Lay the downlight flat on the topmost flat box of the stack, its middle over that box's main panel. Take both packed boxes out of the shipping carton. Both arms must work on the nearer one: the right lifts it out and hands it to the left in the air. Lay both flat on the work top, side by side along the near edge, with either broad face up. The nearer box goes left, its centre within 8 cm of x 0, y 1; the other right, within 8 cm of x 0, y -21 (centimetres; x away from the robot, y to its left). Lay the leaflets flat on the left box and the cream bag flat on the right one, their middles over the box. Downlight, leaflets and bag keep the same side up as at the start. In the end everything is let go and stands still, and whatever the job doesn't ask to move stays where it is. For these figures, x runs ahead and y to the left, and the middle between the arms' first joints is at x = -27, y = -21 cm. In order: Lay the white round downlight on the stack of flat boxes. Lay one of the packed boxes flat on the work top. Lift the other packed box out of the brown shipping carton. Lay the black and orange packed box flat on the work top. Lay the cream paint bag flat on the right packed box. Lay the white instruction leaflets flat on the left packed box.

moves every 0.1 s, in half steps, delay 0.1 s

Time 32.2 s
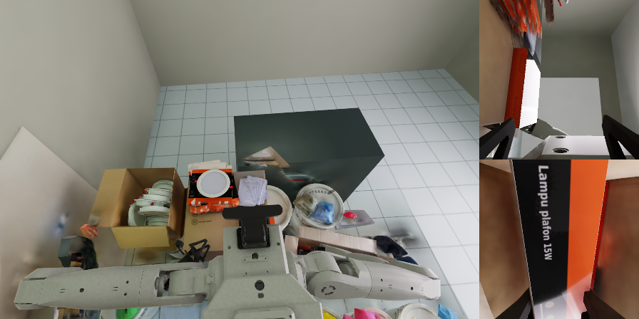C555 R606875327502600505523495597035e665742276 L460774325571500571500400501084e352693264

R503476497498500500490
R503452497494500501490
R507436494492498502490
R514432505494498500488
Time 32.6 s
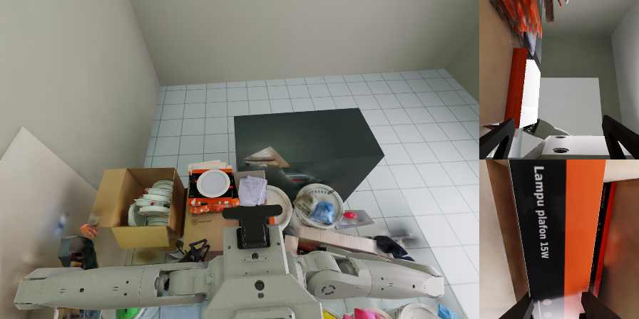C555 R606869324499600501524500597031e667737279 L460774325571500571500400501084e352693264

R512456507498498499489
R506482499498498499489
R499500494
R497502495
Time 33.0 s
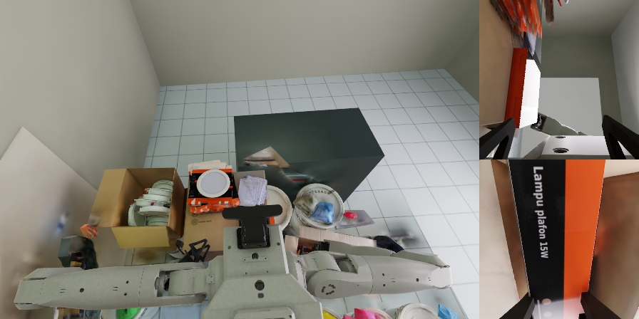C555 R608863327500600501523498597031e669730283 L460774325571500571500400501084e352693264

R497500497
hold
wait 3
R502452500
R506404499
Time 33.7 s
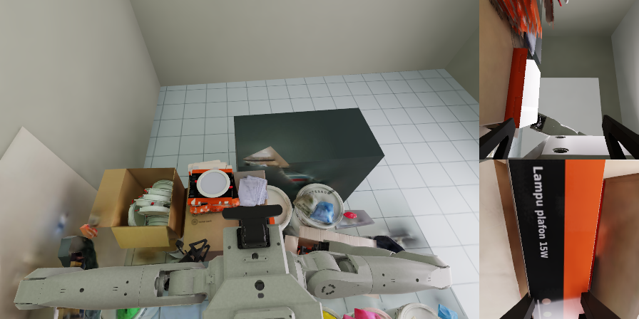C555 R606860325499600499524501597031e670725287 L460774325571500571500400501084e352693264

R513368493e508312622
R522346507e491278638
R518326506e473252639
R514352505e471290614
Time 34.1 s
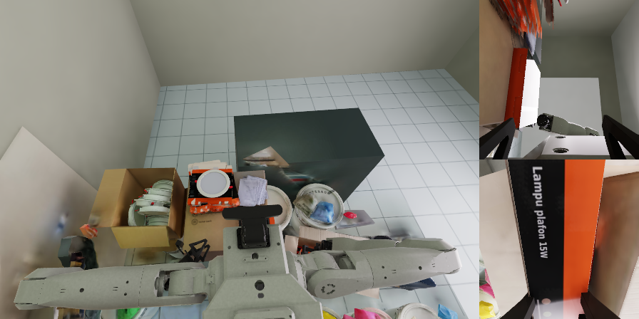C555 R608848326499600501523500597031e670710295 L460774325571500571500400501084e352693264

R518332498e452262607
R516358500e455300583
R518354506e446296571
R516366506e445314553
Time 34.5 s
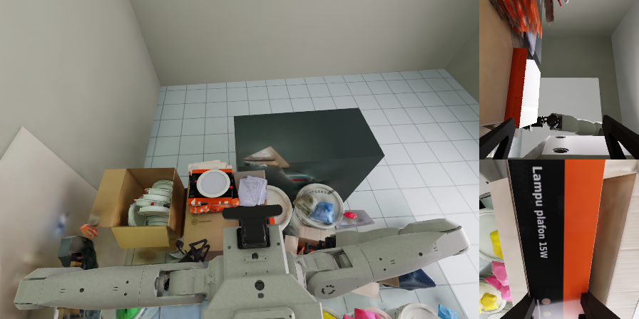C555 R608832325499600499522501597031e667688306 L460774325571500571500400501084e352693264

R517348504e427292539
R515352517512496499490e423298521
R510358531521492503490e420306501
R504376549534488506490e429336487
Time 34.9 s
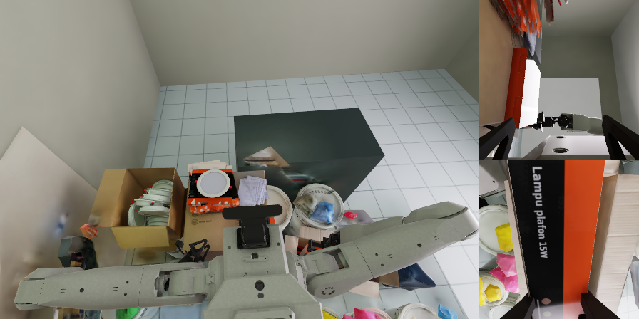C555 R609819325498600502521499598031e661670309 L460774325571500571500400501084e352693264

R499396562543484508490e441370478
R495416571550480510490e456404472
R493438572546480509490e474442471
R492460560539482509490
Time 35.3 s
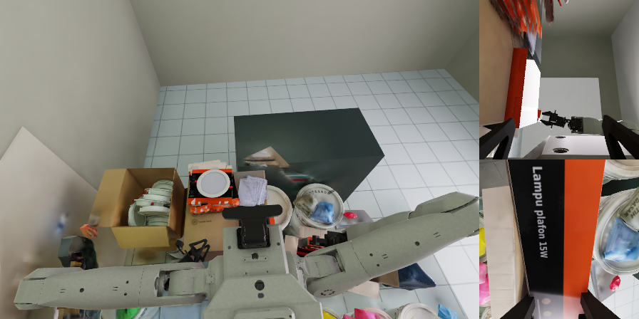C555 R608803336491595529510472596030e654653307 L460774325571500571500400501084e352693264

R491468554535484510490
R492468551535484510490
R491468556537484509490
R494466557537484509490
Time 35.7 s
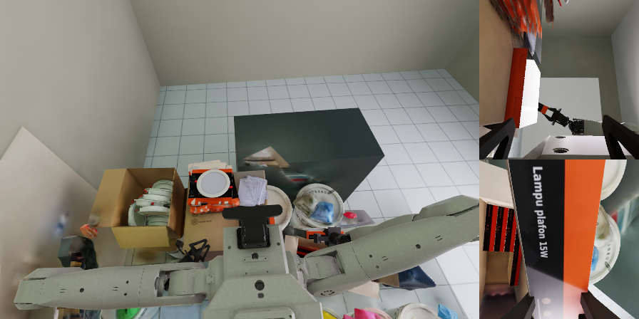C555 R606797347479583551500448585030e654651302 L460774325571500571500400501084e352693264

R491468556537484509490
R489466554538484511490
R490468552536484512490
R491468554536484512490
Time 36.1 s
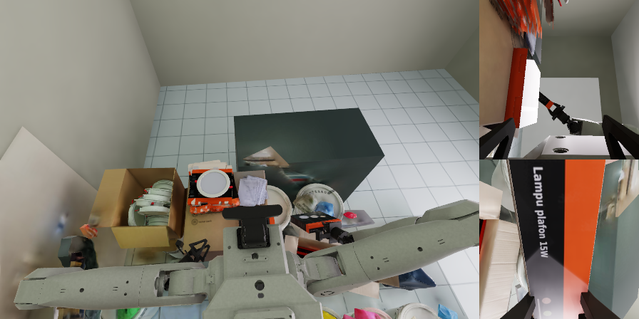C555 R604792355468569565495431572030e655653300 L460774325571500571500400501084e352693264

R493466555538484511490
R491466554538484511490
R491464554538484511490
R491464554538484511490e530550464
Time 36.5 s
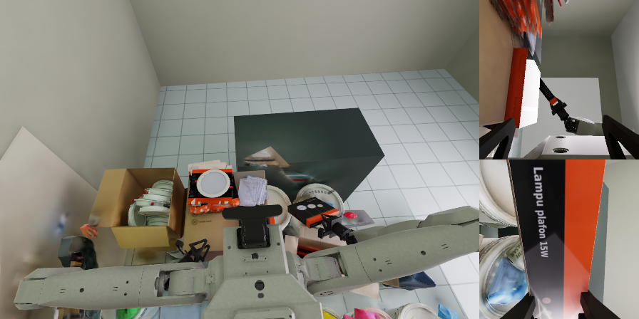C555 R603786364456550575493415553030e659659297 L460774325571500571500400501084e352693264

R489464554538484511490e533560459
R486456561541484515490
R488458559541484515490
R483462548536480512490e526568473
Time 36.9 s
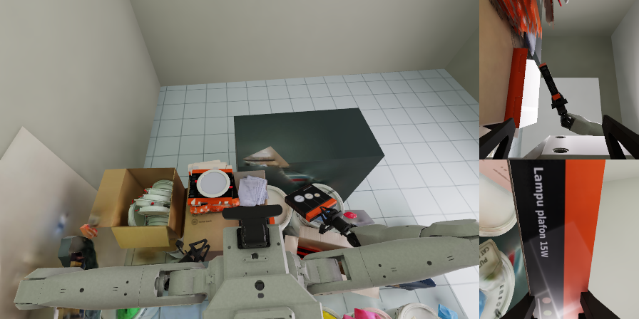C555 R600780374443526578494404527030e665671291 L460774325571500571500400501084e352693264

R476466537533478510490e526570471
R456462523532474513490e523566476
R440468507526470514490
R429476487515468511490
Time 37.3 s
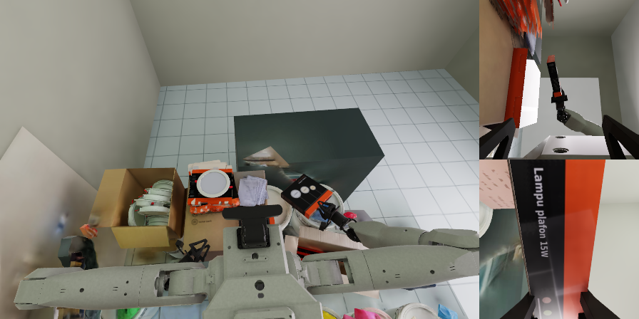C555 R591776376428510568496401510030e668681289 L460774325571500571500400501084e352693264

R431482478510468508490
R450486481508476506490e508534490
R445488479508476506490e509540487
R435480479510472508490
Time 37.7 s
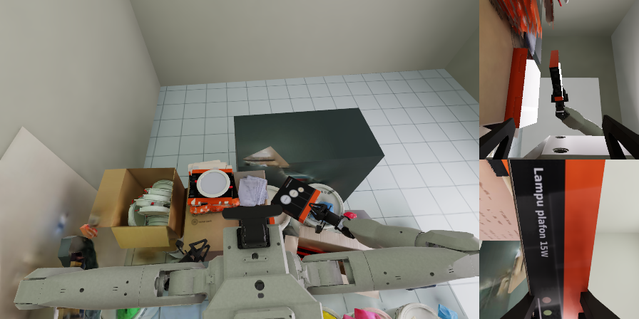C555 R583775372418507557496400506030e670687289 L460774325571500571500400501084e352693264

R439480478508474508490
R441480480506476509490
R436488475503474505490
R434488473503474505490
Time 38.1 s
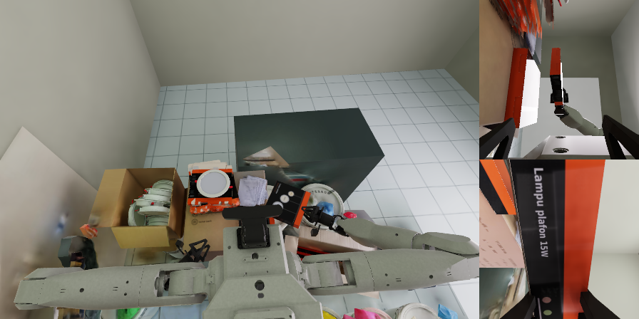C555 R569774366407504537497400501030e671695289 L460774325571500571500400501084e352693264

R431486472502476508490
R431488470501474506490
R428488468501474506490
R452488481501484506490
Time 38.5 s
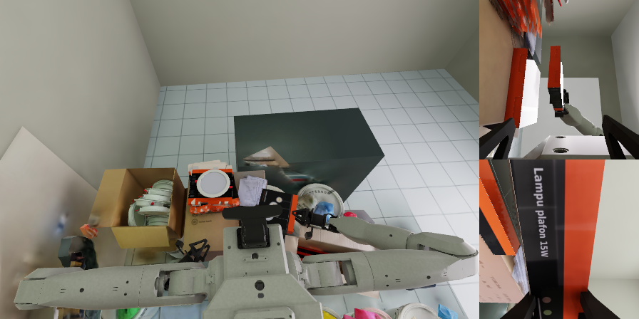C555 R557774360403503523497400501030e671702291 L460774325571500571500400501084e352693264

R452488481501484506490
R443488477501478504490
R431486470501474506490
R448484480500484508490
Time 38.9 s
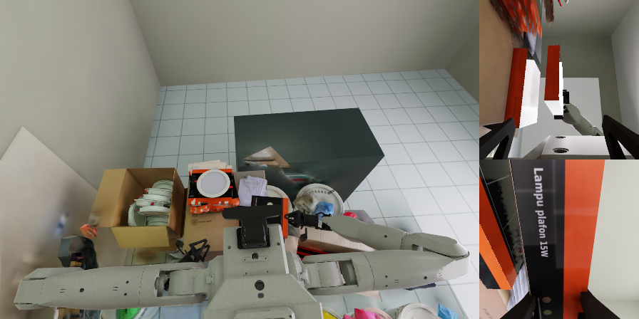C555 R547774355400503509497400500030e671711293 L460774325571500571500400501084e352693264

R450486481500486506490
R442488481499482504490
R428484477501478506490
R447480484500486510490
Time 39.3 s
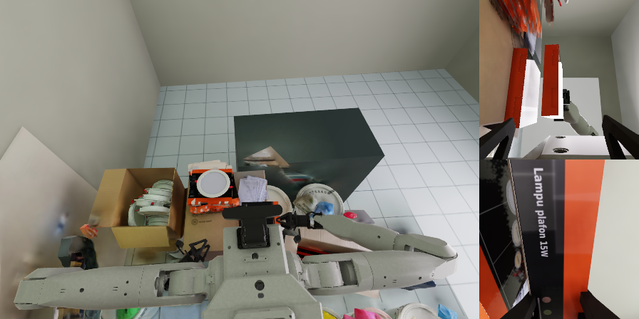C555 R536775350400504497496400501030e670722295 L460774325571500571500400501084e352693264

R448482490500492508490
R440488492499496504490
R425486490500494506490
R417478490500496510490
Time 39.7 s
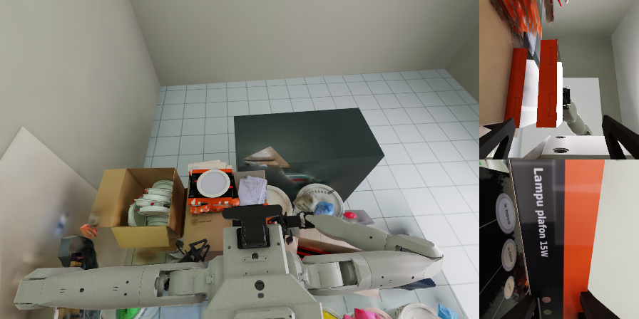C555 R525775348400504492496400501030e666736298 L460774325571500571500400501084e352693264

R420482493500498508490
R422484495500500506490
R420482495500498506490
R422480495500498508490
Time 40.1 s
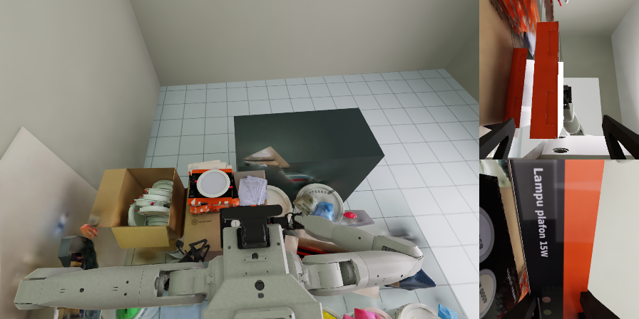C555 R510776346400505492495400500030e660751302 L460774325571500571500400501084e352693264

R433480496500500508490
R443482496498500509490
R454484497498500507490
R461484499
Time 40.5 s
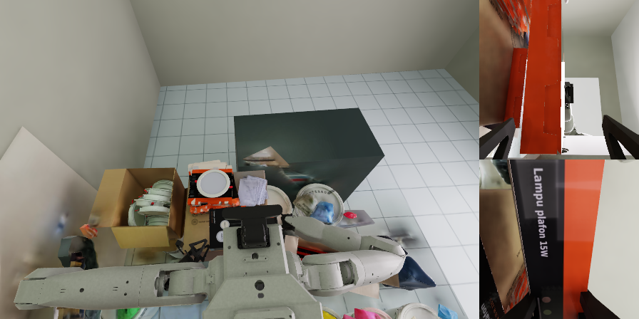C555 R498775345400503492497400501030e652763306 L460774325571500571500400501084e352693264

R471486501
R477486499
R480488501
R482488502
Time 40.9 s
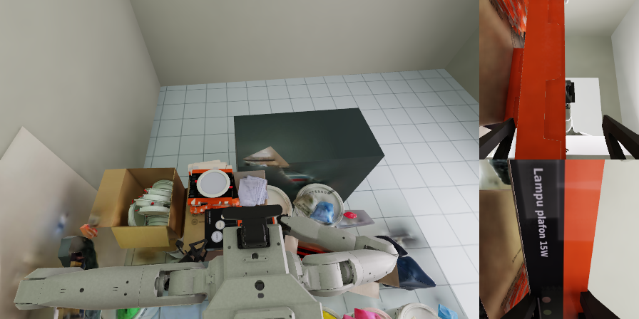C555 R494775345400502492498400501030e649768307 L460774325571500571500400501084e352693264

R482488500
R482488500e482524500
R482490500e482524500
R485486499
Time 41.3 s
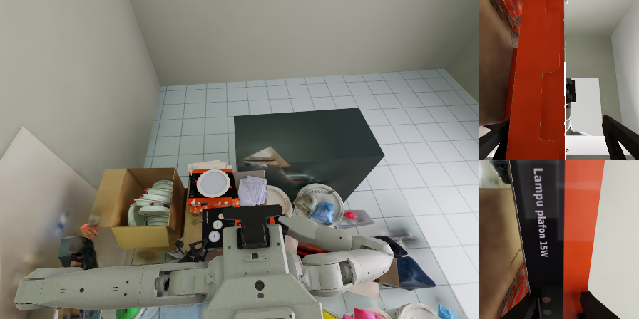C555 R491774345400502492498400500030e646771308 L460774325571500571500400501084e352693264

R493490498
R498492500
R500490500
R500490500
R500492500
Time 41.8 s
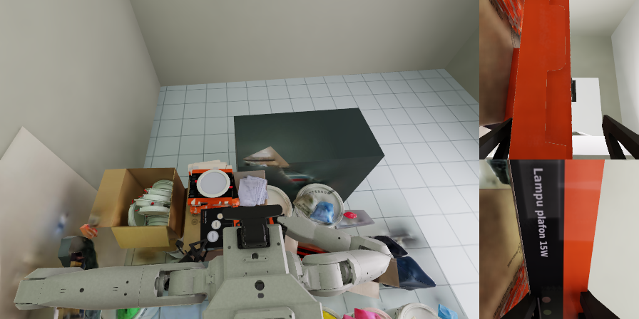C555 R491774345400501492499400501030e646772308 L460774325571500571500400501084e352693264

R500494500
R500496500
hold
hold
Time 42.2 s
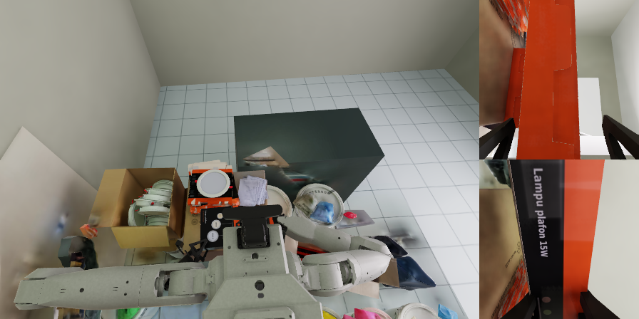C555 R491773345400501492499400501030e646772308 L460774325571500571500400501084e352693264

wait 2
L500502500500500500460
L500506500500500500460
L500510500500500498460
L500510500500500498473
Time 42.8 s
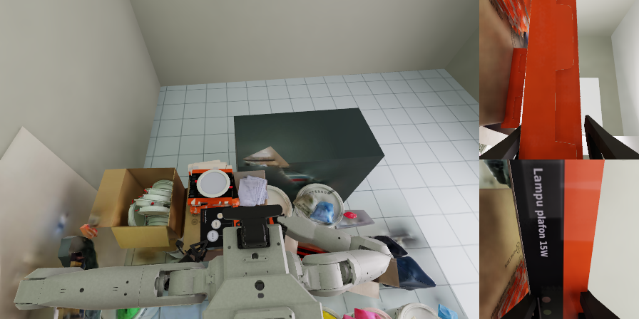C555 R491773345400500492499400501030e646772308 L460774326571500571499400501036e352693264

L500508502500500500487
L500504500500500500488
L500502500500500500488
hold
R500498500500500500532
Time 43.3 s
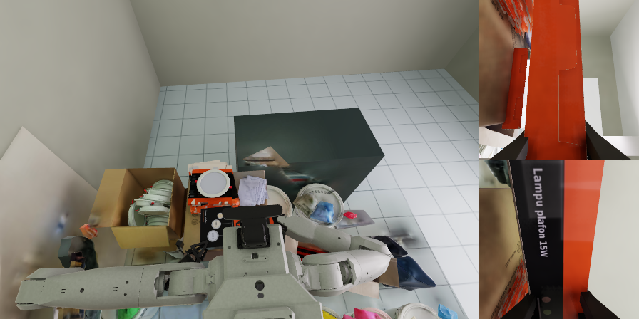C555 R491773345400500492500400501034e646772308 L460775326571500571499400501036e352694264

R500498500500500500532
R500502498502500500523
R500508500501500498505
R500506500
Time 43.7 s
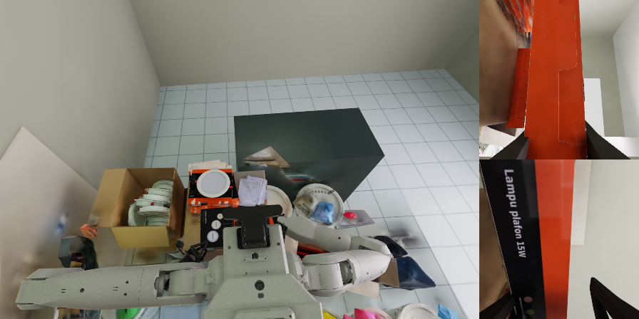C555 R490772345400499492501400500061e646772308 L460776326571501571500400502036e352694264

R500506500
R500506500
R530504505 L477502489
R560502508 L453506477
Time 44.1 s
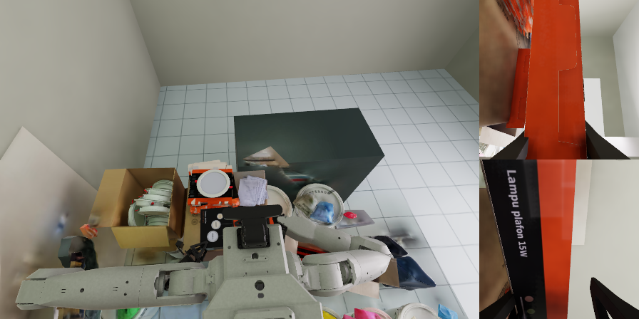C555 R493771345400498491502400500061e648768307 L458775325571499571499400500036e353692264

R564508509 L451508477
R566514508 L447512478e509460485
R569508505 L445506477e510464481
R559506504 L457498486
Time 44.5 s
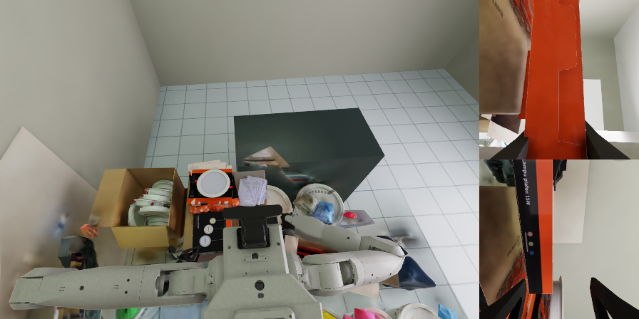C555 R504771347400497491503400500061e655759304 L449779319570502571499400504036e353687263

R565512506 L461510493
R569506505 L464522488
R559508506 L472524488
R565512506500500494500 L482538492
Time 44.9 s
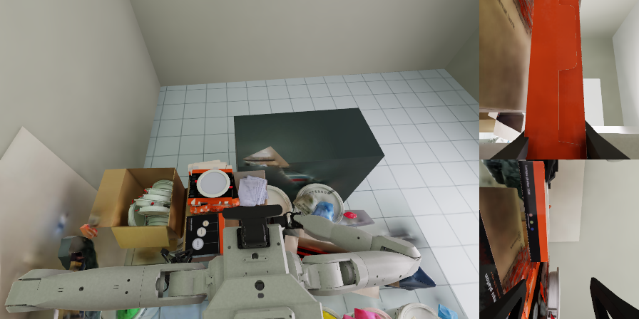C555 R516771347400498492502400501061e662747301 L440783317570502571502400502036e354687262

R570508507 L491548496
R561510505 L495544497
R564512509500500494500 L498538499
R562506507 L501530498
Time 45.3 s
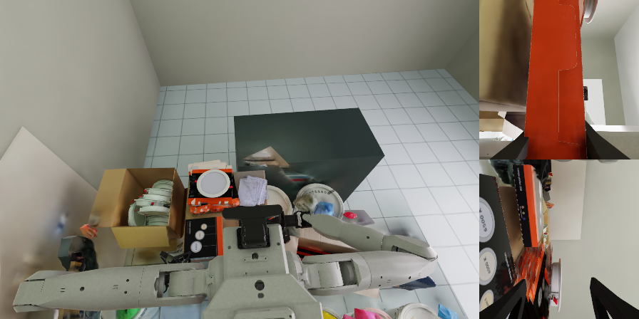C555 R529771349400497491503400500061e667733298 L438792317570502571501400502036e352695262

R559508506 L500528498
R538510505 L504516499
R530506503 L504508499
R528502503 L502506500
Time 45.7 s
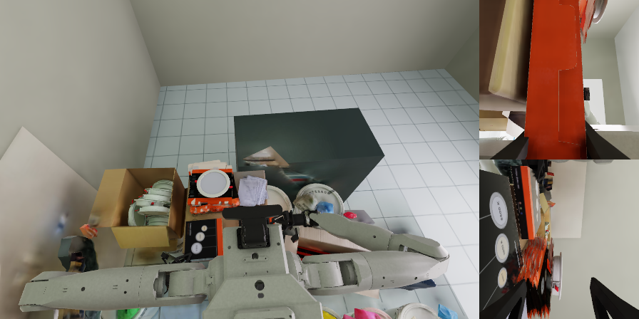C555 R536772350400499492501400500061e669725296 L438796317570502571501400502036e352699262

R530504503 L502508500
R528506503 L504506499
R523506502 L504504499
R518506500 L502504500
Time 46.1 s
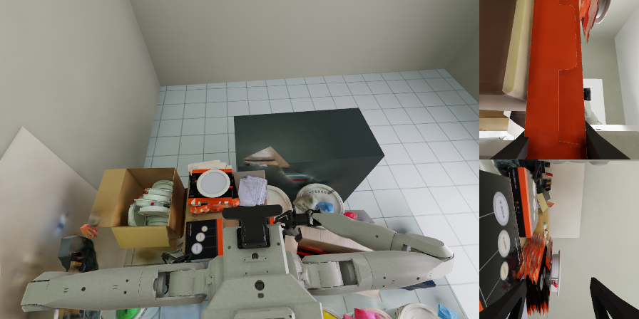C555 R540771350400498491502400500061e670721295 L438798317570502571501400502036e352701263

R518506500 L502504500
R519506501 L502504500
R519504501 L502504500
R513504501 L502502500500500500532
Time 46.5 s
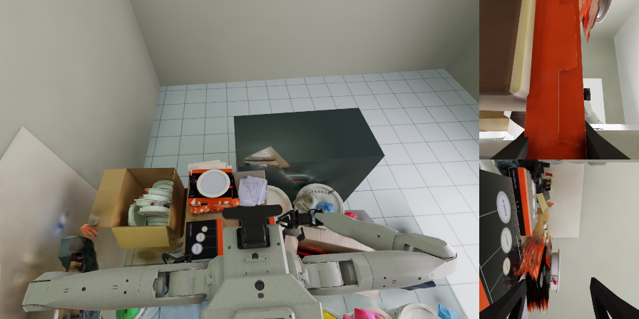C555 R543771351400498491502400500061e670719295 L438798317570501571501400501036e352702263

R506504499 L502502500500500500532
R502504500 L502502500498500500524
R502504500 L502502500498500500505
hold
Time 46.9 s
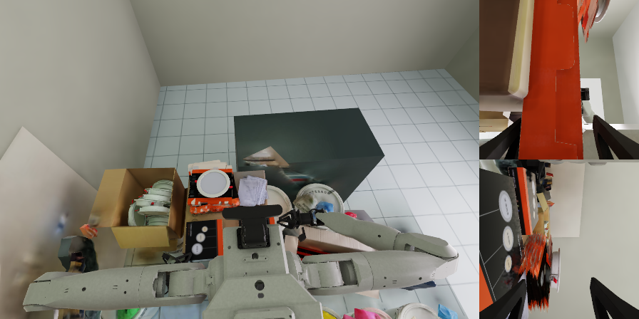C555 R544771351400499491501400500061e670718295 L439798317570500571500400500065e352702263

hold
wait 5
R506504509500508500468 L478502479
R515508517500516500468 L457502459
R517510520500518500481 L452502454
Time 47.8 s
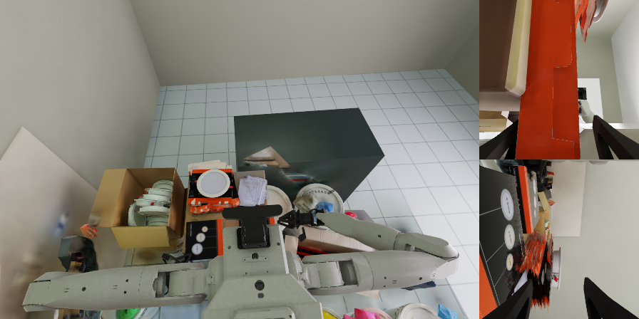C555 R545772353400499497501400499028e671717294 L435798312570499571499400500065e352699262

R519512520500518500500 L454492458500502510500
R521512526500522500500 L462474464505504513500
R523514527500526500500 L476446479512508524500
R525514527501526498500 L488432495516510531500
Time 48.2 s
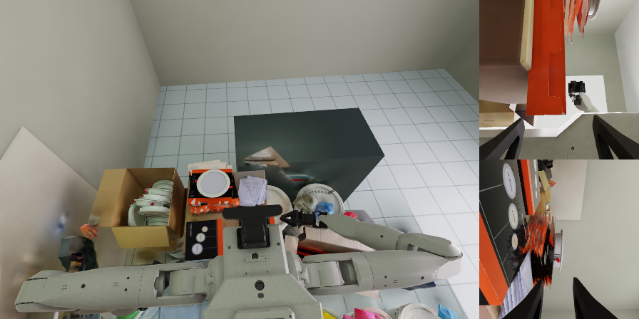C555 R549774357401499511501400499028e671714294 L429794307572503569508400496065e353690262

R516510517500514500500 L496448501510506522500
R515508517500514500500 L495450503510506522500
R518510524500520500500 L499442504514508530500
R515508517500516500500 L500448502511506520500
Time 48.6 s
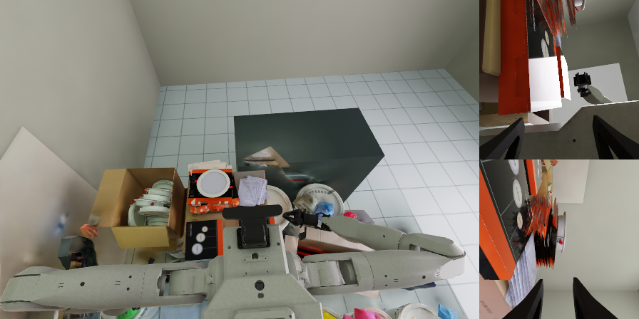C555 R553777362403500524500400499028e671711293 L430781306575511565526404487065e358673262

R516510517500514500500 L500454508512506524523
R520510524502520500500 L509456512515510529523
R524514529502526500500 L528450522520514530513
R525514527500526500500 L532460529522514532500
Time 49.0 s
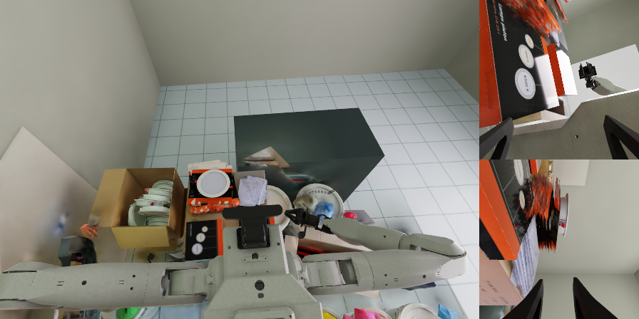C555 R557779367407500537499400498028e671710292 L433774309576520561543413475087e362661263

R523514527500524500500 L542478537522514530500
R525514527502524500500 L551484541521516528500
R526514529502524500500 L554488542521516528500
R523514527500524500500 L555488540523516527500
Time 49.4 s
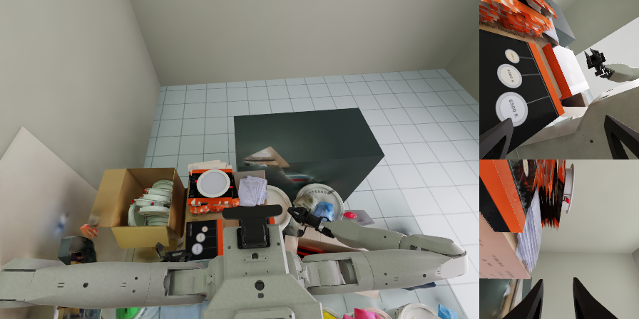C555 R562782372415500552498400497028e671710292 L443772317578528556556429457087e364656264

R524516529500526500500 L553488540521516528500
R521516528500526500500 L554488542521516528500
R519520528502524500500 L556488542521516526500e491518488
R519520528501524498500 L555488540521518526500e487528489
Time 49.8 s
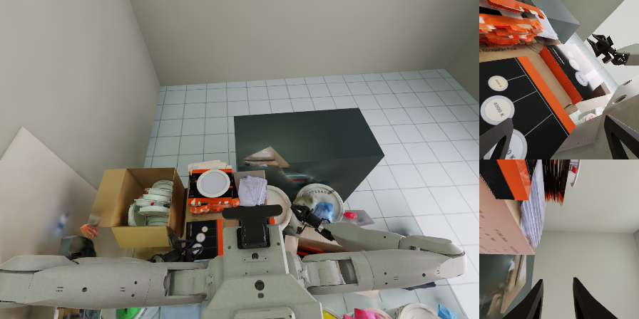C555 R567785378425500566497400496028e671713292 L453770326577537552563449442087e363659265

R520522532500524498500 L559486545523518525500
R518522531500524498500 L559486545523518525500
R518524533501524498500 L559490537521516526500
R516526531501524498500 L559490539521516526500
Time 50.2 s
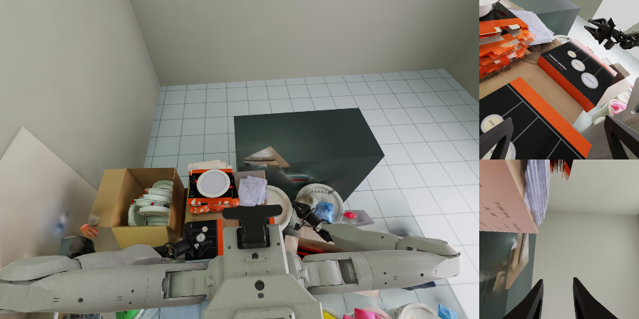C555 R570788384436500577495400496028e671717292 L462769333575544549564469430087e360665266

R516528531499524496500 L560488541521518526500
R516528531499524496500 L558490541521518526500
R516528531499524496500 L558490541520516524500
R516528533501524496500 L560490541520516524500
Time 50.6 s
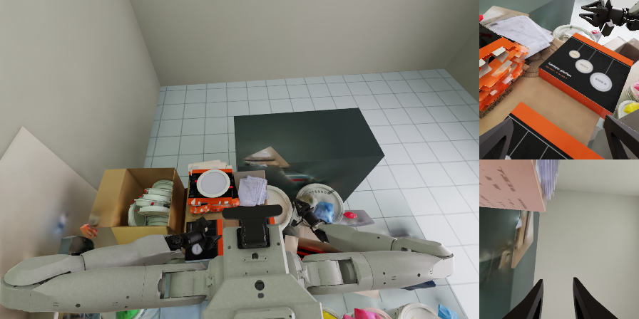C555 R575794391451503587490401498028e669725293 L473767343571553547558495418087e354683270

R514526533501524496500 L560492541520520524500
R514526533501526496500 L561492545521522526500e482696533
R514526533500526498500 L560494551521528526500e495726538
R514526533500524498500 L562492559523532527500e513758546
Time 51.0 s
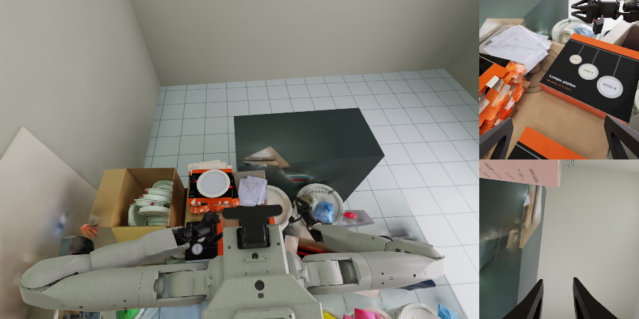C555 R579801396467505594487401501028e667734293 L481767346570557543548507413087e351704274

R517526535501524498500 L562490569524540529500e532772562
R517522535501524496500 L565488579526546531500e548774585
R515526529500524498500 L564492585525552533500e562762610
R515528525498524499500 L566490593527556534500e573742636
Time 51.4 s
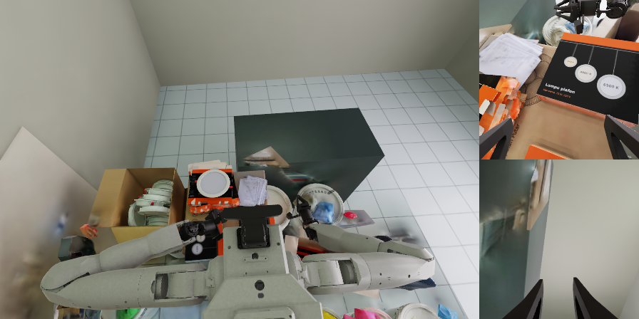C555 R583807402483506598484401504028e664743294 L486767350571560536532517407087e353725279

R515530521496524501500 L570490600528560536500e582716663
R516532515496522501500e479552491 L573490603528562538500e589686686
R516532508496522501500e478552487 L576488607529566540500e594652703
R518546498492524502500 L576488607529568542500e598620719
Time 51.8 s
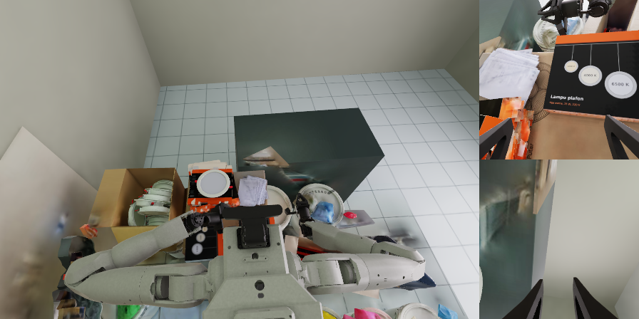C555 R587808407497505600484401505028e661751294 L491768356572563528515525405087e357740287

R513556486487522505500 L578490608528572545500e602594730
R514548488489522507500 L581490610528576547500e607570739
R516542490491522506500 L584490613531578550500e613548746
R519542493491522506500 L584490615531582552500e618528751
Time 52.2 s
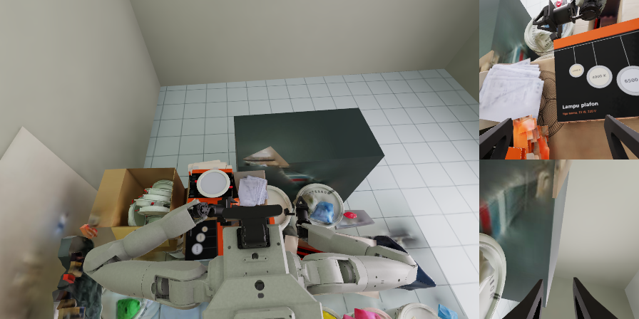C555 R591820404513515598490402516028e657760290 L497768364571568518493533406087e364749303

R516542490489522507500 L586490615532584554500e624508751
R516550482487524507500e424610383 L586492615534586555500e630492750
R518564471483528508500e403622367 L586492615534588555500e633478745
R524572465480534511500e380630359 L584492615535588557500e637464738
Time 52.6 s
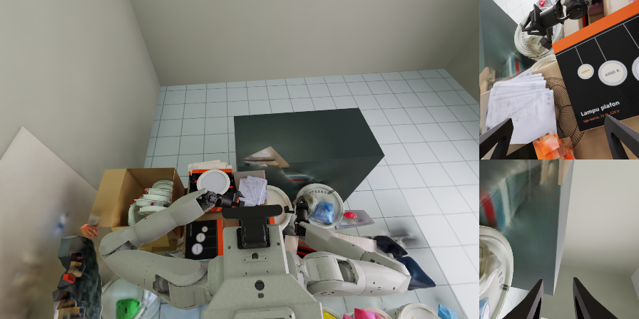C555 R591823405520518596494402520028e649771281 L504768371567574508468538413087e373752321

R528574464479536514500e366630360 L582492616535588557500e641454727
R533570465479538514500e357622371 L580492614534586555500e642444714
R533566465479540514500e349616381 L574496609534584555500e639438694
R531564466477542516500e342608393 L569498604533580551500e634432675
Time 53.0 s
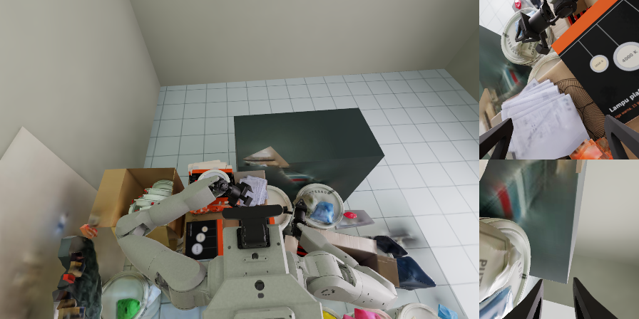C555 R593829403531526592501404527028e636784269 L511769381555584497438538431087e385749340

R524562465478542518500e334602405 L561504598532576548500e624430653
R521558468476542520500e329596417 L553510590530570544500e612430629
R517554469476540520500e326590428 L543516580526562537500e595436602
R513550470477540522500e323582441 L535520566522554530500e579444577
